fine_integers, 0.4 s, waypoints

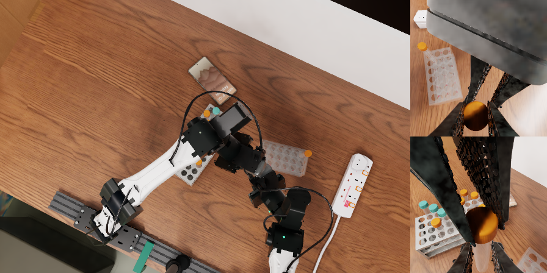R 334 -62 231, 47 80 -37, 86 -51 -2, 15. L 338 -56 272, -4 -68 -73, -100 4 2, 20. Camera 159 -11 1470, 16 8 -98, 44 -90 0
33402,-6223,23089,-19339,-10895,-12914,1453,33840,-5593,27213,17366,-18044,6710,1983

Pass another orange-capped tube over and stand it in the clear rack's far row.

33299,-6184,23098,-19292,-10954,-12894,946,33747,-5549,27221,17398,-18010,6584,3208
